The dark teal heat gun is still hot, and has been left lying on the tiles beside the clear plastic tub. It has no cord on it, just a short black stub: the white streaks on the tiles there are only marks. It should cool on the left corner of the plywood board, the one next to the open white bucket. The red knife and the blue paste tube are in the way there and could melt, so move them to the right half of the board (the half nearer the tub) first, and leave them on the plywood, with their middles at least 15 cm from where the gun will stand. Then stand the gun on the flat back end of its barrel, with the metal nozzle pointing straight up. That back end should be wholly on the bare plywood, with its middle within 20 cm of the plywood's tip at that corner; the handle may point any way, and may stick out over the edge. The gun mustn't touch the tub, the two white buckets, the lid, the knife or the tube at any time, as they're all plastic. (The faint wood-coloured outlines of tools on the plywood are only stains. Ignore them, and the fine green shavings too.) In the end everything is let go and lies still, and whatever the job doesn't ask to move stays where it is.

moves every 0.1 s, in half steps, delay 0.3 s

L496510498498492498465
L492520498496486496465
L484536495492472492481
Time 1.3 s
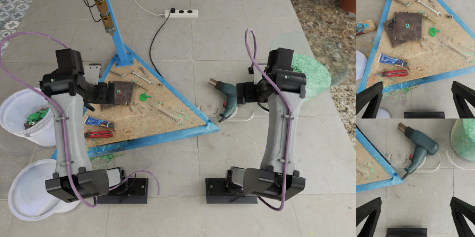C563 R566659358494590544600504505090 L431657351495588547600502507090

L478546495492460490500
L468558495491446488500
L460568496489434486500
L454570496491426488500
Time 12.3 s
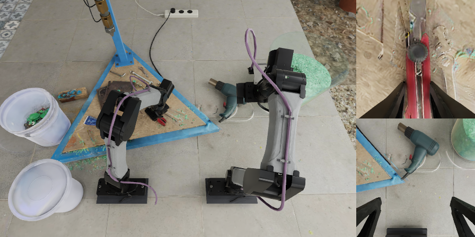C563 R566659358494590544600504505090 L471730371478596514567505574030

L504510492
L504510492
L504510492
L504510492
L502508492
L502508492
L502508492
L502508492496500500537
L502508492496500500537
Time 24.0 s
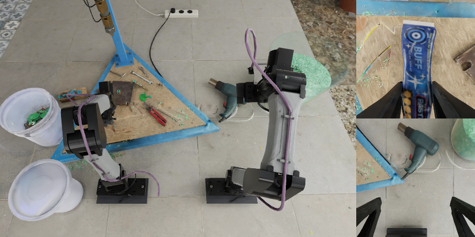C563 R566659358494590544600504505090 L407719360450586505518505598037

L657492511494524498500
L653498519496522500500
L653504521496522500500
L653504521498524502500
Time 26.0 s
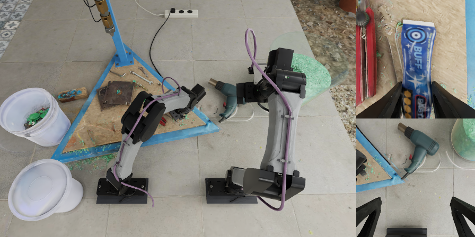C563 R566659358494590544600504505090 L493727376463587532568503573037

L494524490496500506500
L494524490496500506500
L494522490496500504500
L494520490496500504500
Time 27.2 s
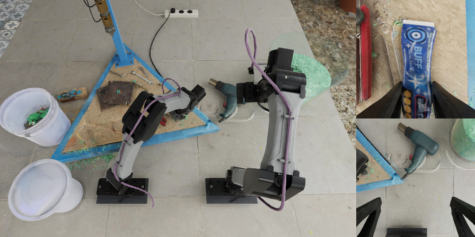C563 R566659358494590544600504505090 L493728377463587532568502573037

L496518490496500504500
L496518490496500504500
L496518490496500504500
L494518490496500504500
L494516492
L496512492
L498510492
L498510492
L498510492
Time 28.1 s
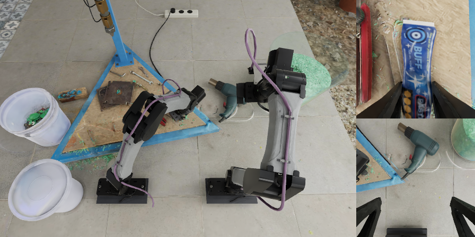C563 R566659358494590544600504505090 L493729377462587532568503574037

L498510492
L498510492
L498510492
L498510492496500502530
L498510492496500502530
L500508494496500500517
L500508492
L500508492
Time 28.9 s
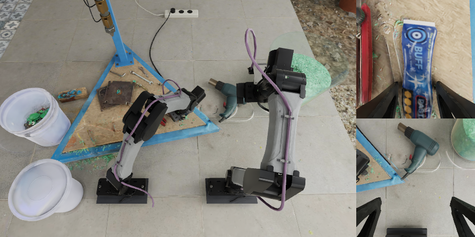C563 R566659358494590544600504505090 L492730377461586532568503574049

L502508492
R500514510496504500500 L500492492
R499528520492506500500 L500478492
R500556542486512499500 L502448492
R499578558482518499500 L502418494
R499604576476524495500 L489378488498502494500
R504616588476530493500 L479344485501504488500
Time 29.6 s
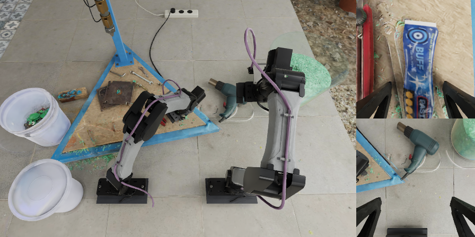C563 R566660359495590542600504504090 L492729376460586532567504574066

R504620596475534489500 L455326470501506482500
R506622598477536485500 L432328459501508480500
R508618596481536481500 L407350444499512482500
R509610602485534479500 L397372431495516486500
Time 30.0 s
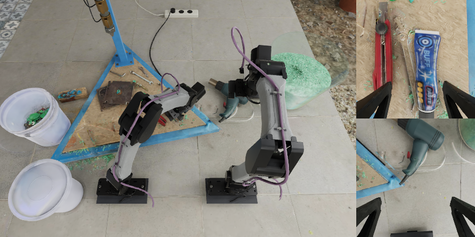C563 R565678370498596529600503495090 L490717374459586530568506573066

R510590596491530478500 L399380427499520488500
R510580586493528478500 L403380430503522488500
R509562562495522480500 L403378430510524492500
R506550548495518480500 L403380430512526493500
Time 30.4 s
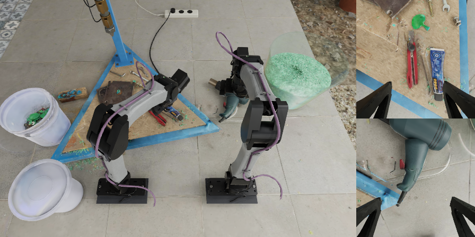C563 R566700383509599512598494481090 L475694367467588533569499572066

R505534532495514484500 L403382430514528499500
R505524522495510486500 L403384430514528503500
R506514508496508490500 L405386430517528511500
R506510500496506492500 L407382432521530515500
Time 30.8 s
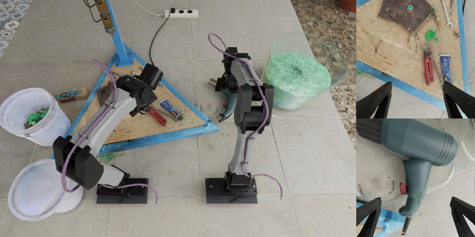C563 R567711393517598508595486472090 L458676357472587540573492568066

R504506496496504494500 L409372434525532519500
R504506496494502494500 L409366434527532523500
R504506496494502494500 L421376441523532527500
R502508496494502494500 L436390451521534529500
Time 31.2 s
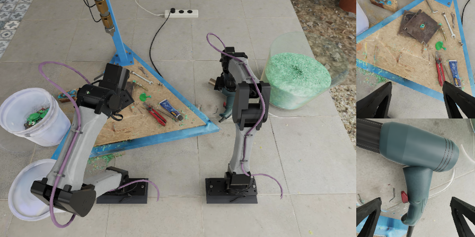C563 R568713396520598508594484469090 L440660347470583548577492563066

R504508492494502494500 L460410464517534527500
R502508492494502494500 L475422473515532525500
R502508492494500494500 L493432484517532519500
R502508492494500494500 L500440490517526515500
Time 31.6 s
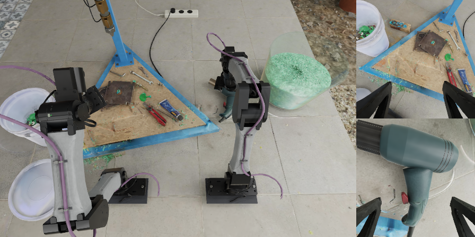C563 R568712396520598509594484469090 L422644337463575555580496560066

R502508492494500494500 L508450496517524513500
R502508492494500494500 L514452499519520511500
R502508492494500494500 L516456501518516509500
R502508492494500496500 L514456501518514507500
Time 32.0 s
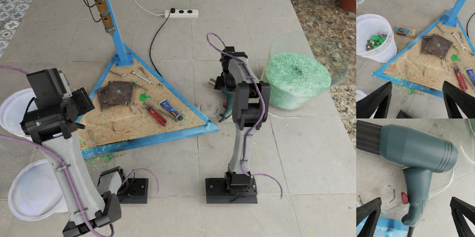C563 R568712396520598509593483469090 L416640334461572557583501555066

R502508492494502498500 L514456501520512507500
R502502494 L514456501520510505500
L514456501520508505500
L512456501520508505500
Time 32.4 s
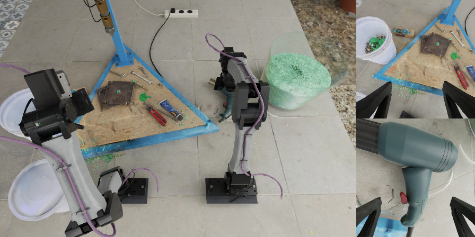C563 R568713396522597507593481469090 L417640334463572559586503551066

L512456501520508505500
L512456501520508505500
L512456501520508507500
L512456501520508507500
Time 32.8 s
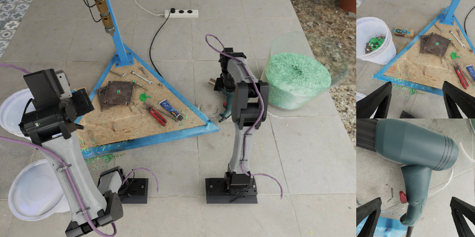C563 R568714395522597506593481469090 L417640334463572559586503551066

L510460502518508505500
L508464504516506505500
L508466504516506505500
L506468504514506505500
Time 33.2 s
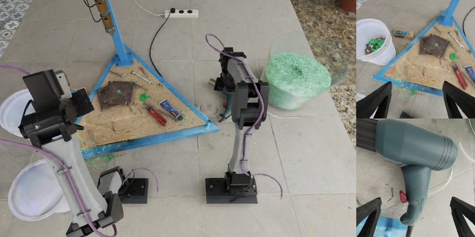C563 R568713395522597506593481469090 L417638333463571560587502550066

L506470504514506505500
L506470504514506505500
L506470504514506505500
L506470504514506505500
L506470504514506505500
L506470504514504505500
L504472506512504503500
L502476506510502504500
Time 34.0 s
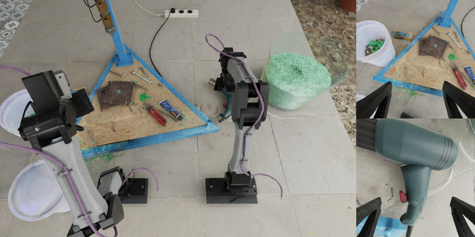C563 R568713395522597505593481469090 L418638333464570562587502549066

L502482504508502502500
L502486504508502502500
L500488504506502502500
L500488504506502502500
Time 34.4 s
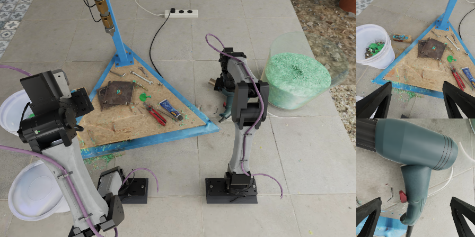C563 R568713395522597505593481469090 L418635333463567564588501548066

L500488504506502502500
L500488504506502502500
L500488504506500502500
R504514502 L500488504506500504500
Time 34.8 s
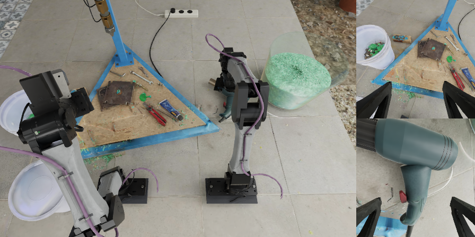C563 R568713395522597505593481469090 L418635333464567565588501548066

R508528502502500498500 L500488504506500504500
R514552501 L498488502506500502500
R518572497502498496500 L500490504
R522582497 L500490504
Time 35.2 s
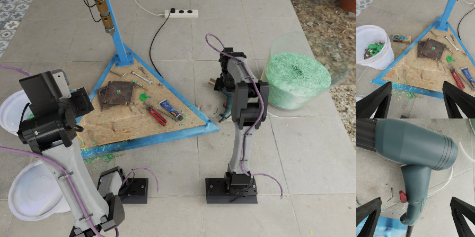C563 R568713395522597506593481469090 L419635333464567565588501548066

R526582501506498496500 L500490504
R526572507508498498500 L500490504
R524564507508498498500 L500490504
R519552511508498498500 L500490504
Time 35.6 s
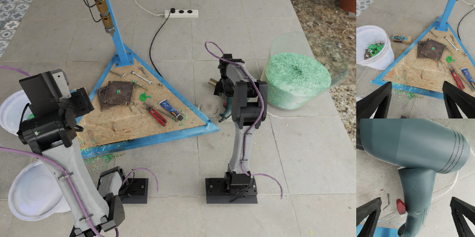C563 R570723394524597505593479468090 L419635333464567565588501548066

R516544507506498498500 L500490504
R512534503 L500492502
R510526500 L500494500
R510520498
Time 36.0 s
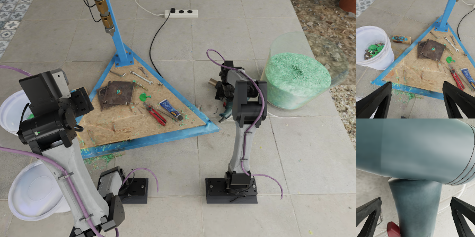C563 R573731395525597508592479468090 L418635333464566566588501548066

R508518494
R508518492
R506516490
R505516488
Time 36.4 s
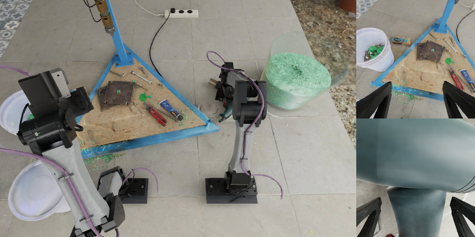C563 R573734396525596510592479468090 L419634334464565567588500547066

R505516488
R505516488
R505514488
R505514488
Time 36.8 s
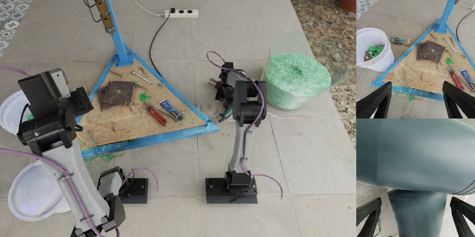C563 R573734396525596510592479468090 L418634334464565567588500548066

R505514488
R505514488
R505514488
R505514488
R505514488
R506512490
R504508494
R502504498
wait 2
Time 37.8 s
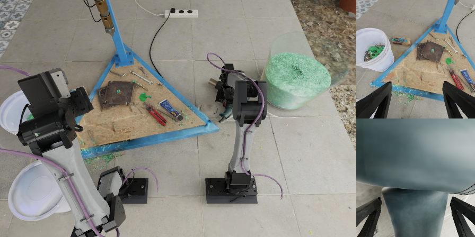C563 R574735395525596509592479468090 L418634334464565567588500547066

hold
R500500500500500500460
R500500500500500500460
R500500500500500500460
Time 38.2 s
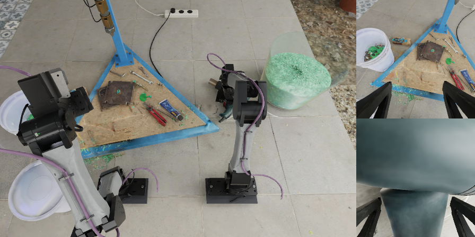C563 R574736395525596509592479468090 L418634334464565567588500547066

R498500500500500500460
R498500500500500500460
R498500500500500500460
R501462522512502497490
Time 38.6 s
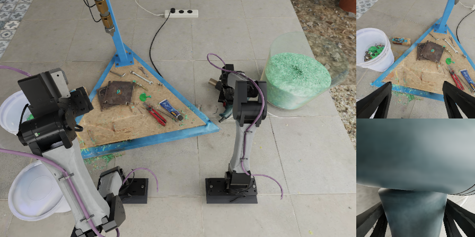C563 R574736395526596509592478468065 L418634334464565567588500547066

R502424546524502493490
R498384552530502493490
R495344556534502492490
R482306551538504494490
R466274550544502496490
R440258541552500500490
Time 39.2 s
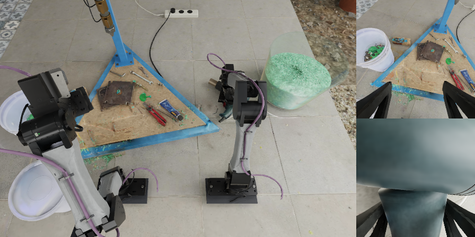C563 R574735394526596507592478469065 L418634334464565567588500547066

R419258528556498503490
R396276511558498509490
R384290501559498517490
R368306498563496525490
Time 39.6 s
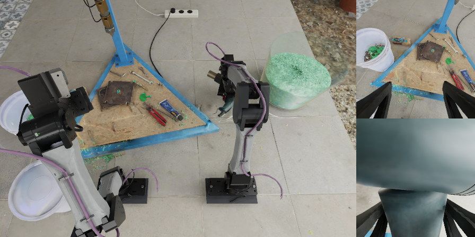C563 R569717395525596513593480469065 L418634334464565567588500547066

R358316496566494533490
R344330493570492543490
R334340496570490551490
R322348500573486561490
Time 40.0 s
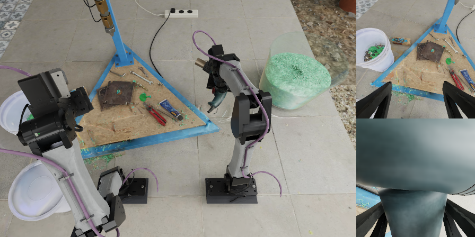C563 R550697393518594528596491472065 L418634334464565567588500547066

R312348510577482571490
R302344515578478581490
R294334515578476589490
R290322515576472597490
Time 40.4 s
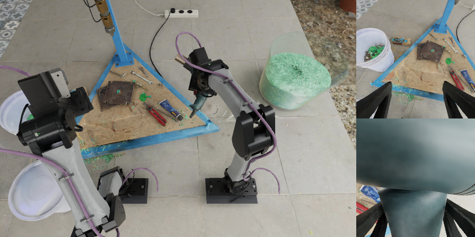C563 R525687386498590543598511481065 L418634334464565567588500547066

R286308514575468603490
R284294508569462607490
R284278502567458609490
R283272494563452611490
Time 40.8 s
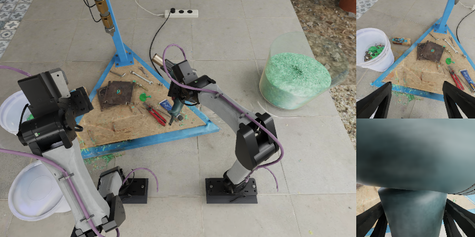C563 R497686380469580551592538496065 L418634334464565567588500547066

R283276486557448612490
R290296471549446606490
R298306455545444602490
R309306441540446598490
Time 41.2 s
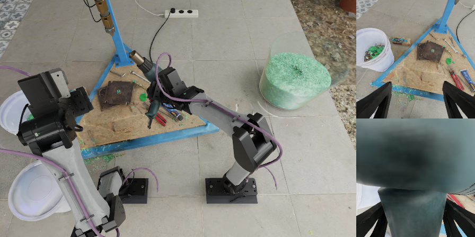C563 R472680377441562551577563512065 L418634334464565567588500547066

R315292432540448598490
R324280426542454596490
R328264424542458598490
R338260419544464598490
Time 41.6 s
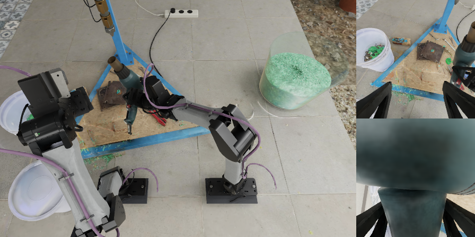C563 R441684369416544533552582523065 L418634334464565567588500547066

R348264417542468596490
R360274416538472590490
R370284416534474589490
R384294423532478585490
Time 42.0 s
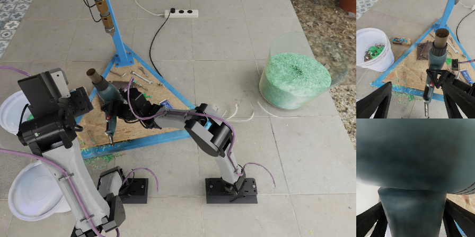C563 R417688357407531518535590525065 L418634334464565567588500547066

R395302431532480585490
R420316448532484581490
R438326465532488579490
R461330480533492575490
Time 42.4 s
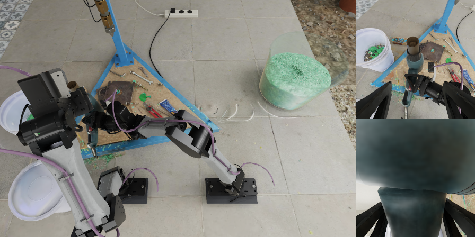C563 R398692344403521508523594526065 L418634334464565567588500547066

R469328489533494575490
R474320495535494572490
R474316495535494572490
R474322495533494571490
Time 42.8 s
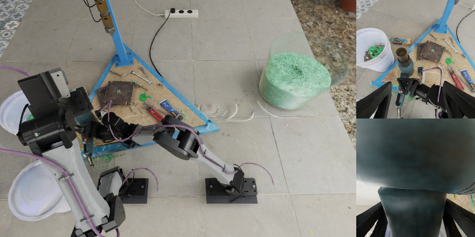C563 R391704338402520504520595525065 L418634334464565567588500547066

R472330495533494567490
R474336495529494561490
R474340495527494555490
R478366493520496543490
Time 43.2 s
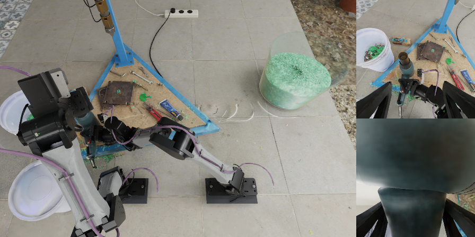C563 R390710338402519504519595524065 L418634334464565567588500547066

R480396491516496535490
R486424491511496526490
R489454488507496518490
R493472488503496512490
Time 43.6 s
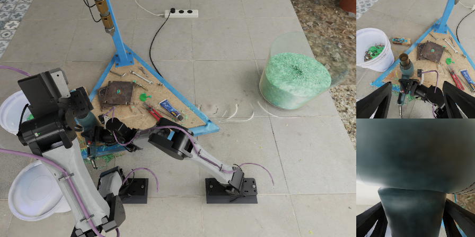C563 R390712338402517504518595525065 L418634334464565567588500547066

R497492486500496506490
R495490486500496506490
R495488486500496506490
R495486486498496506490
R495486486498496506490
R495486488498496506490
R495486488498496506490
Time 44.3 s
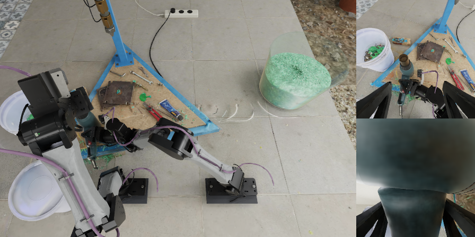C563 R390712338402517504518595526065 L418634334464565567588500547066

R493486486498496506490
R493486486498496506490
R495486488498496506490
R495486488498496506490
R495486488498496506490
R493486486498496506490
R495486488498496506490
R495486488498496506490
R495486488498496506490
R495486488498496506490
R495486488498496506490
R496486490498498506490
R494488490498498506490
R494488490498498506490
R494488490
R494488490
R494488490
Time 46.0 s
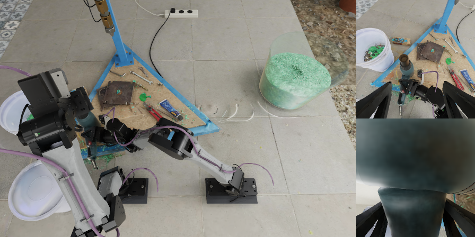C563 R391712338402517504517595526065 L418634334464565567588500547066

R494488490
R494488490
R496490490500496504526
R496490490502496504525
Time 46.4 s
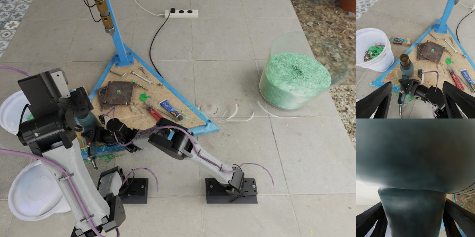C563 R391712338401516504517595526065 L418634334464565567588500547066

R496492490502496504523
hold
R502504506
R502506508
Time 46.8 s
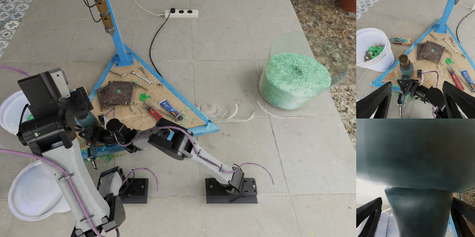C563 R390710337401514503514596524088 L418634334464565567588500547066

R502488510506500500500
R500466510508500502500
R520444509508500506500
R540422508510500510500
R568420507510502508500
R581410510513502511500
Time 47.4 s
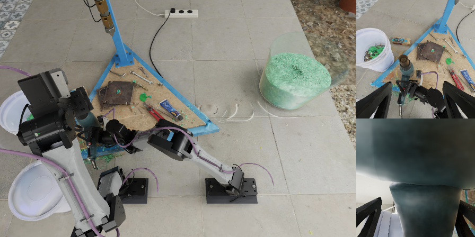C563 R389710336401513502513596524089 L418634334464565567588500547066

R593404526513502511500
R604410541513504511500
R596416550512504509500
R584420548514502507500
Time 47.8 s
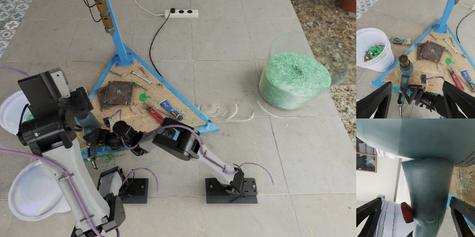C563 R399706332401513501513596523089 L418634334464565567588500547066

R558430535514500507500
R545442524514498505500
R527458515512498503500
R519468513510500502500
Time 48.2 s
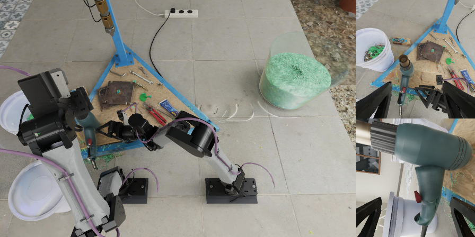C563 R414698338401511503511597523089 L418634334464565567588500547066

R513470513510500502500
R513470515510502502500
R513470515510502502500
R513470517510502502500
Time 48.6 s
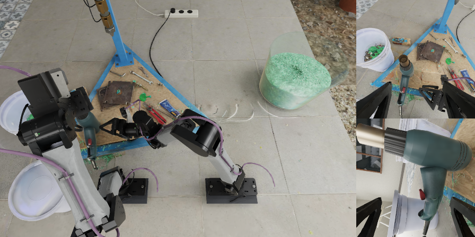C563 R416696339400509502509597524089 L418634334464565567588500547066

R513470517510502502500
R513470517510504502500
R513470517510504502500
R513472517510504500500
